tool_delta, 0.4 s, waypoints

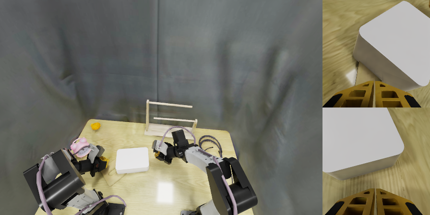R 1 741 336, -75 65 15, 17 -4 99, 0. L -260 741 297, 71 55 44, 67 -31 -68, 0. Camera 808, 3 73 68, 100 -3 0

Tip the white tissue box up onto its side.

R509494499504506494500 L510498497501508516500
